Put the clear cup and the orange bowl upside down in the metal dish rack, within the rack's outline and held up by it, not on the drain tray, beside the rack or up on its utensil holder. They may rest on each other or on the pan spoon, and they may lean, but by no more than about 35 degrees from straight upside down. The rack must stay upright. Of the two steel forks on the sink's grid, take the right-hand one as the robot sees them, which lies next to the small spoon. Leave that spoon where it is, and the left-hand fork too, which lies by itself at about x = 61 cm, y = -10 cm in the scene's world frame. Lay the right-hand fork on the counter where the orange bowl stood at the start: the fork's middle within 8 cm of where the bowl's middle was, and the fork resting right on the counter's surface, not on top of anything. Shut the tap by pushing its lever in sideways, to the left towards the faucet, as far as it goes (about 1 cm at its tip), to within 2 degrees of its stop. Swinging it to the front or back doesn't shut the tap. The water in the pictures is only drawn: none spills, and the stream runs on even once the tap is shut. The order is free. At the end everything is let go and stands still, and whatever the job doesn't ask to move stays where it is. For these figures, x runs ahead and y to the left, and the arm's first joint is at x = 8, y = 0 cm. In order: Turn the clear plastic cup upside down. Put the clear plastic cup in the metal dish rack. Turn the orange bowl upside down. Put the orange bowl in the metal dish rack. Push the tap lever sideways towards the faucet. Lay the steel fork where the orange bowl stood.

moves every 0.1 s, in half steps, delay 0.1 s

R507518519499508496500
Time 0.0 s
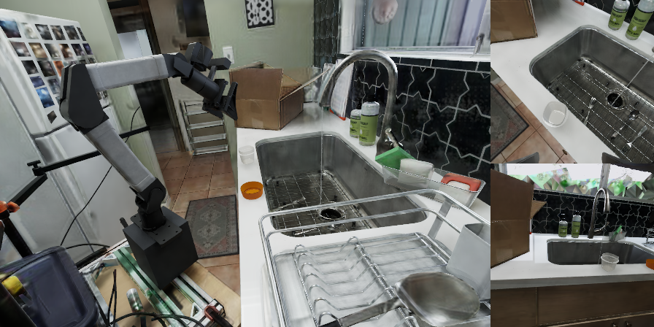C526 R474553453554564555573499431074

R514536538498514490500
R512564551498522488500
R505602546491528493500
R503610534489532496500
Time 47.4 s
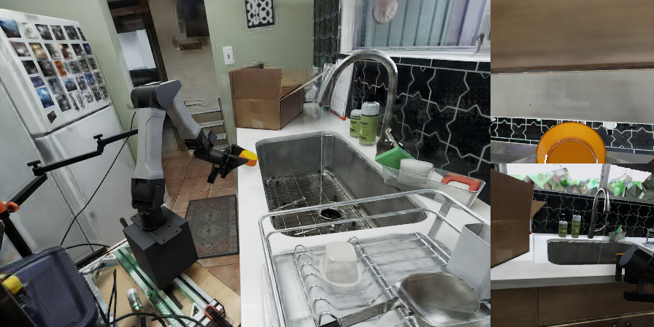C526 R487596461591539487514501599067

R492520501
R492518499
R492516499
R492514499
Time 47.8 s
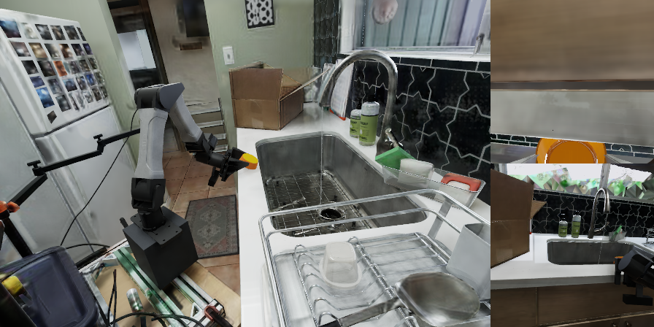C526 R487599461591539487514501599067

R492508501
R492502501
R492500501
R494500501
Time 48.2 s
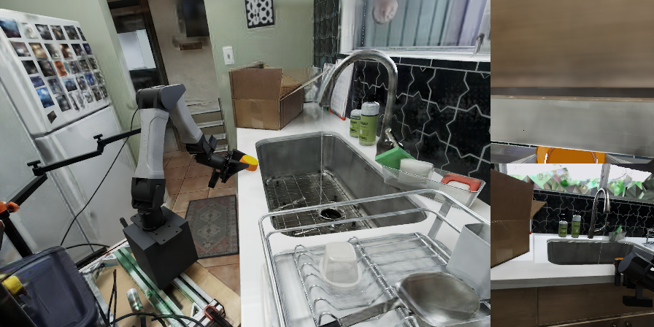C526 R487600461591539487514501599067

R492500501
R492500501
R494500501
hold
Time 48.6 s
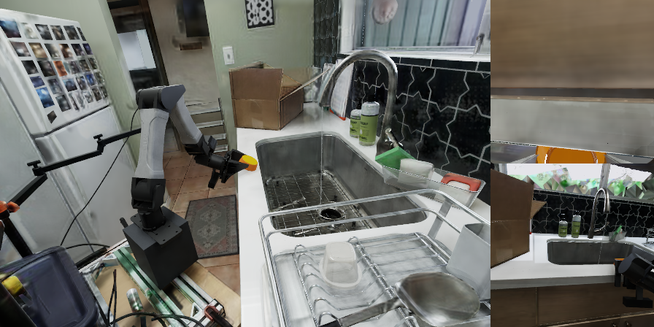C526 R486600461592537487513502599067

hold
hold
R500500500500500500514
R500500500500500500508
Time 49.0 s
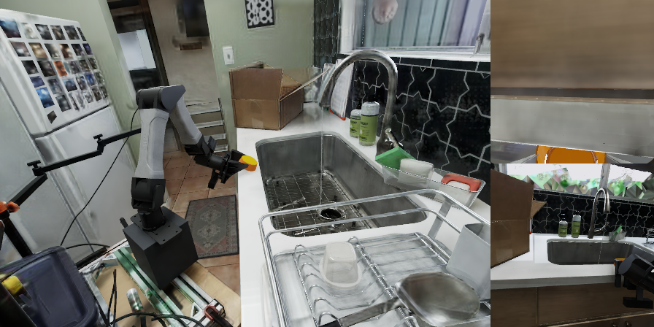C526 R486600461592537487513502599072

R500500500500500500506
hold
hold
hold
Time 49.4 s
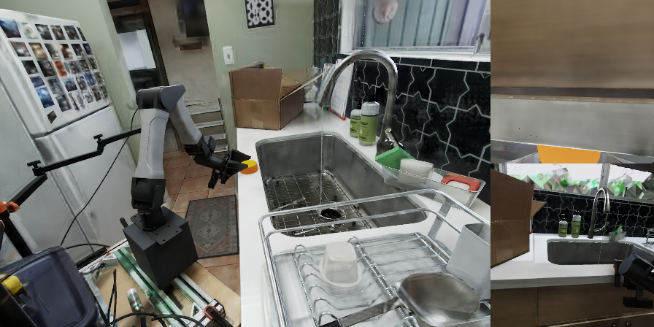C526 R486600461592537487513502599075

R488498502
R476496504
R460496506503498508500
R455490511512498510500
R468484515519500507500
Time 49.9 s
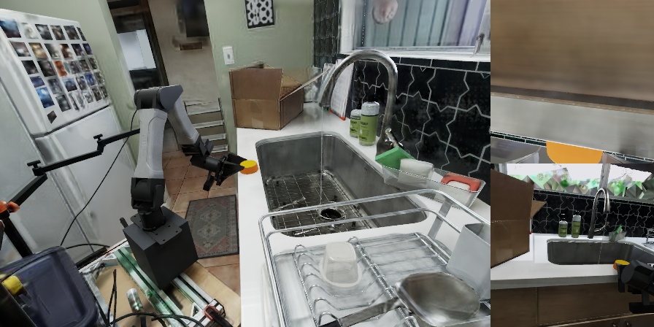C526 R479603460591539485511514599075

R475480520528500512500
R479478520527500516500
R479478520525500518500
R479480521525500518500
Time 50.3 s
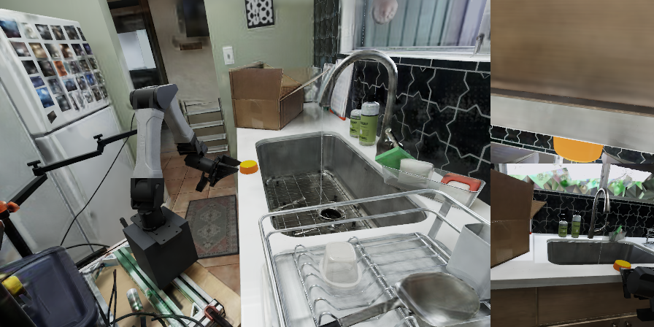C526 R474603459588546487508512599075

R485480523525500514500
R487482522524500512500
R487482520520500513500
R483482519519498515500
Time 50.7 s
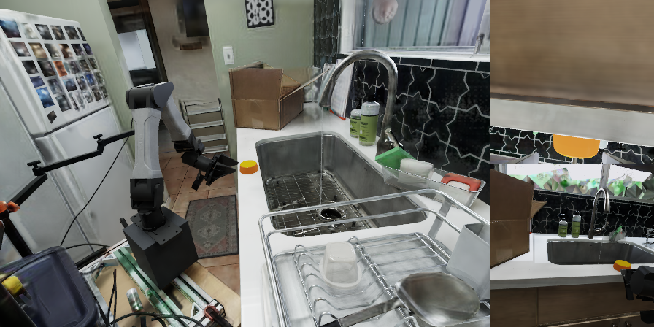C526 R472604460586550489507510599075

R485480519519498515500
R491478520558524507500
R496480515591550500500
R499482516623572495500
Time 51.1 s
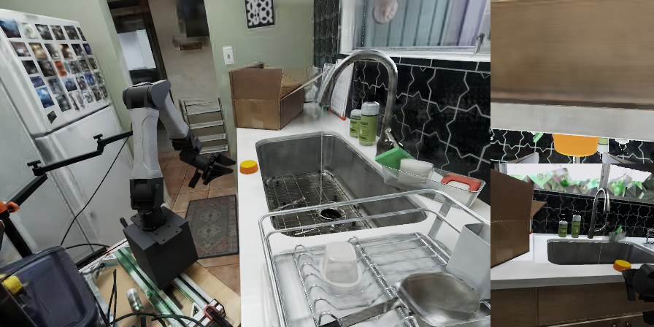C526 R471602461583555491514495599075

R498490512635582493500
R497502505637586495500
R498506498637588495500
R498506500639590495500
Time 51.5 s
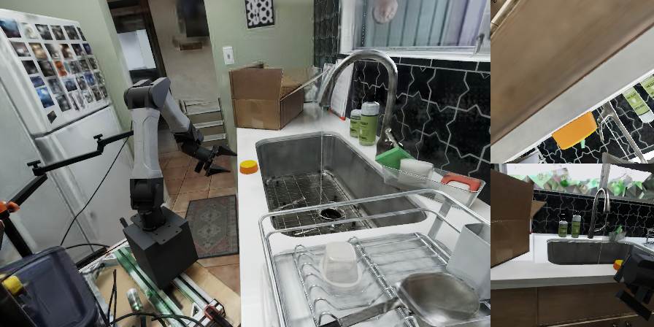C526 R470600462583555494545439565075

R502506502639592495500
R503504504641592494500
R501500508643592494500
R502492510645592494500
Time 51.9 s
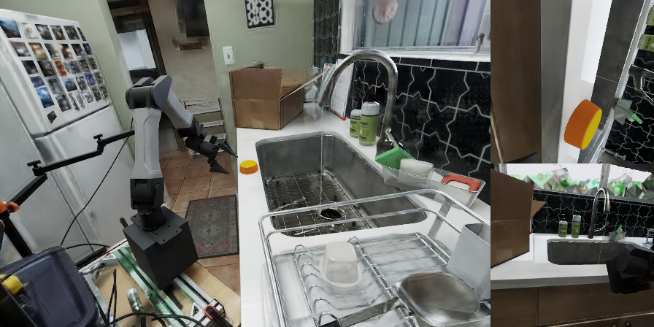C526 R470604460583555492554417486075

R502482516648592491500
R503478518648592491500
R502482514646592491500
R500490510643592494500
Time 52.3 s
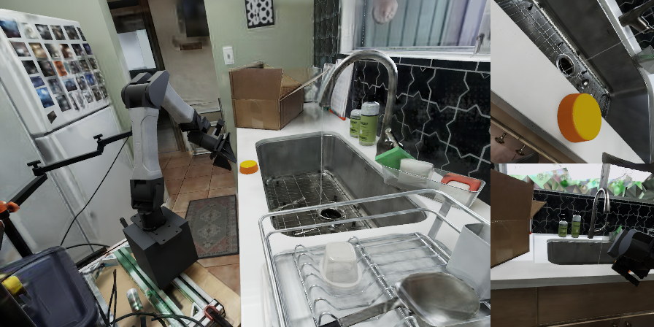C526 R470602461583555493532442425075

R502490510643592494500
R502488514607566495500
R504484514568542497500
R504482514540522500500
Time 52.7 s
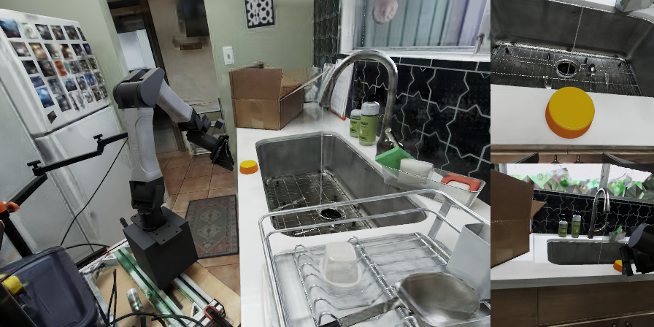C526 R469604461583555492500487401075

R503482508526512500500
R503482506518508501500
R505482503514506502500
R505482503512504502500
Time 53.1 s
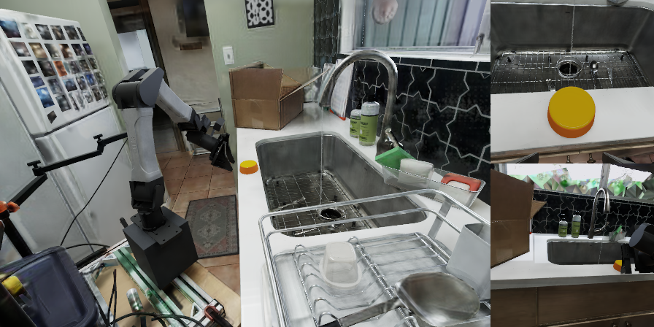C526 R469603462583556493495496400075

R504490501506502501500
R500496500
hold
hold
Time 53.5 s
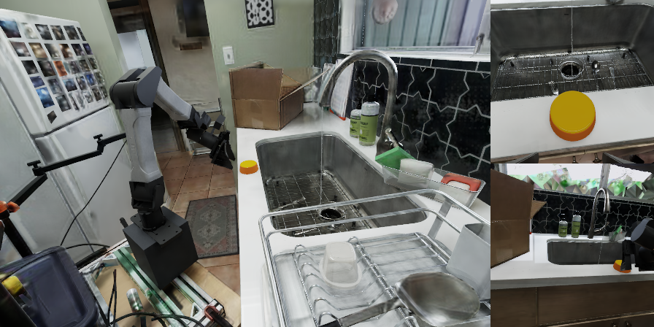C526 R470601462582556494494499400075

R524510496
R543518493
R541520488
R533526481486496504500
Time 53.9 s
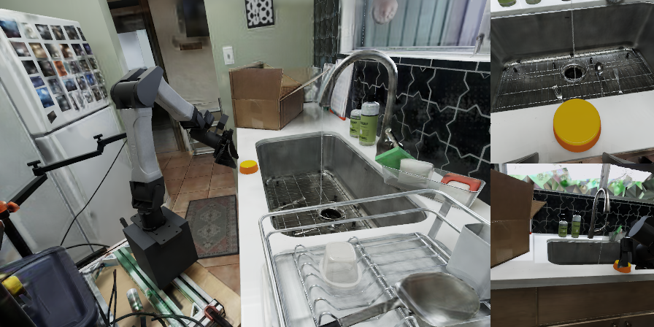C526 R476601463583555495491504400075

R528526485486494504500
R529526489488494504500
R518528487486494504500
R512532488485494504500
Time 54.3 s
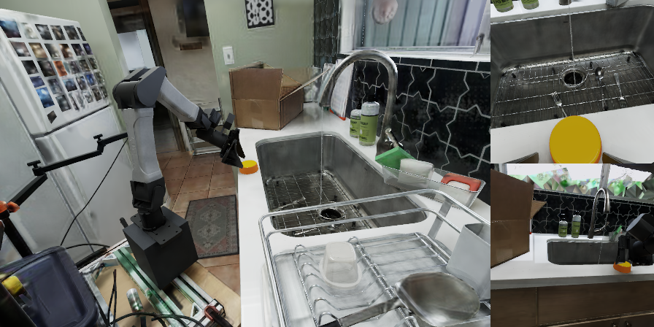C526 R481601462583555496492505400075

R511532490485494504500
R515532490486496504500
R515530492488496504500
R515528492488498504500
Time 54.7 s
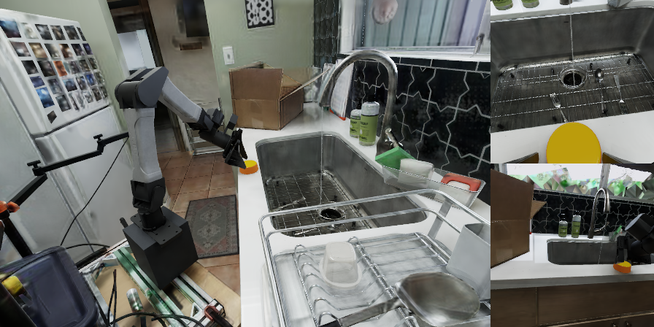C526 R484601461583555496493504400075

R515528494488496504500
R512526496488496504500
R508522497490496504500
R502520500490498504500
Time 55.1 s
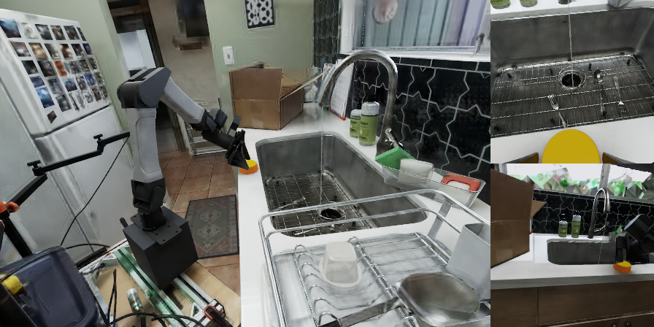C526 R485602460583556496493502400075

R502520500492498503500
R502518502492498501500
R502518502492498501500
R502512502494498501500
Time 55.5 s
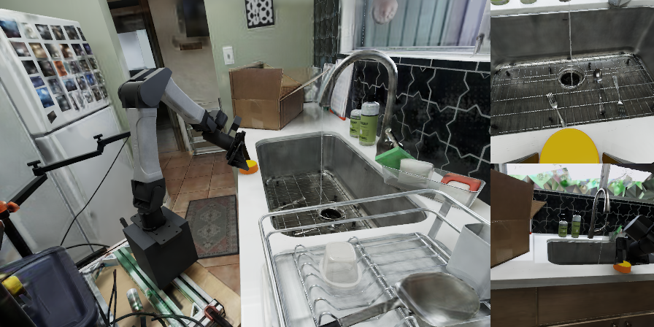C526 R485605460582557494494499400075

R505502503
R505496507
R505496507
R503496504
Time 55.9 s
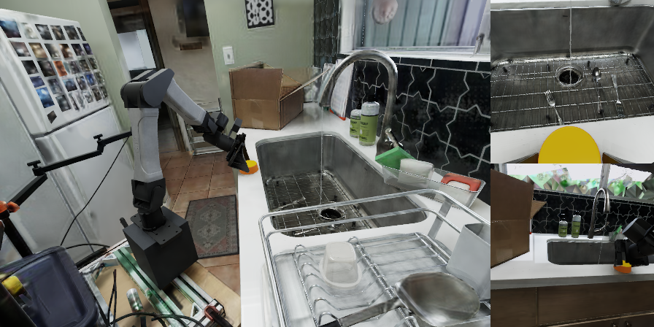C526 R485605460582557494495498400075

hold
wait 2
R500498500500500500495
R500498500500500500495
R500500500500500500490
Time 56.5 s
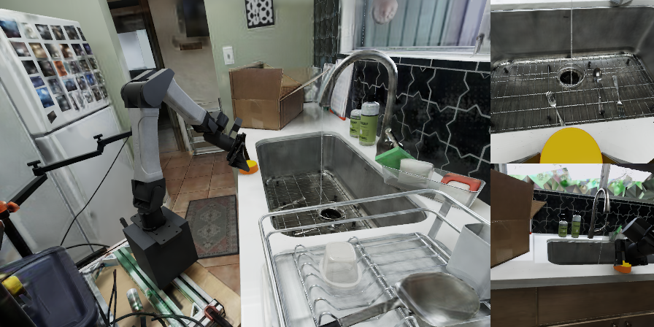C526 R485605461582557495495498400069

R500498500500500500490
R500498500500500500490
R500500500500500500490
R500498500500500500495
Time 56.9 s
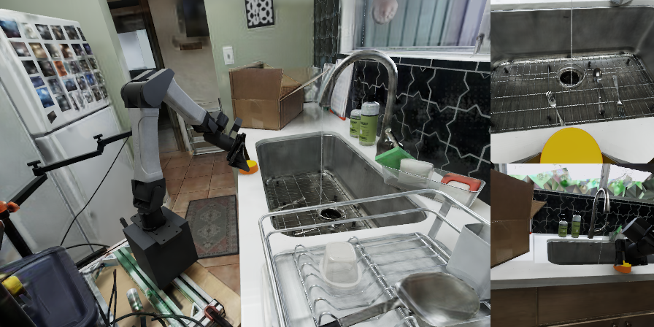C526 R485605461582557495495498400066

R500498500500500500495
R504468497500500500495
R507438493500500500505
R525410468504498497500
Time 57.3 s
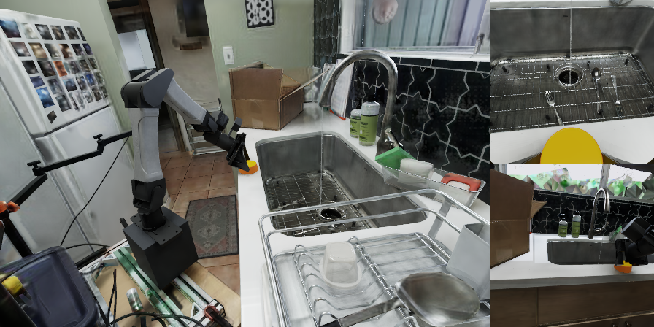C526 R486603459581558492495494400066

R542388445509496495500
R547404428509494493500
R538440419501490496500
R524482419494484503500
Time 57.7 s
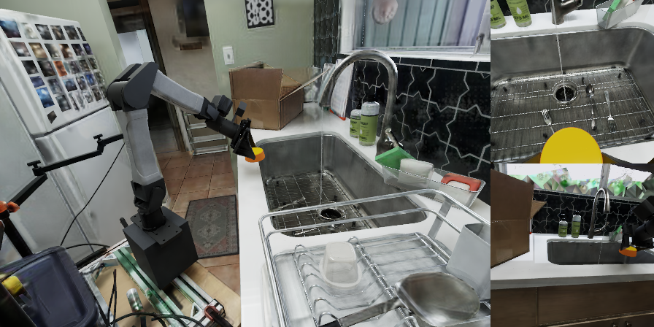C526 R495586450585553495492503400066

R505508441489484508500
R505504444491484507500
R513492441496484503500
R521484430498486502500
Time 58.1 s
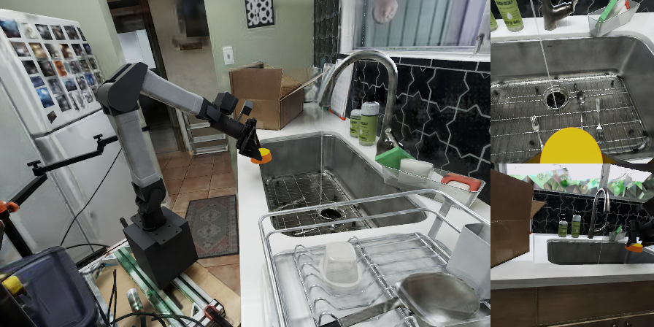C526 R500586440584555497497500400066

R512488446498488502500
R511492452498486502500
R512494448498484502500
R520490432498484502500
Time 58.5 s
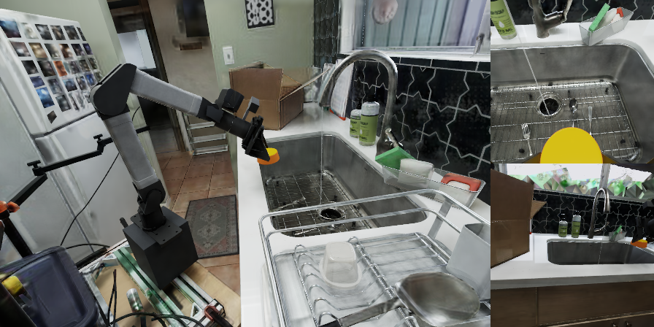C526 R505582430584554499499500400066

R510492450498486500500
R509490456498484500500
R511492454500482502500
R521488438500484502500
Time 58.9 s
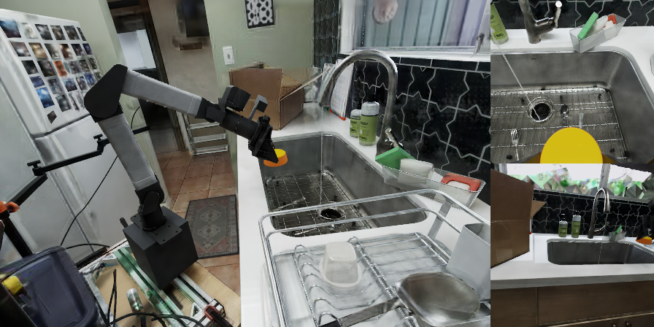C526 R511580417584555500501499400066

R513486455500486500500
R517476465501484496500
R524468462503482495500
R536458448503484493500
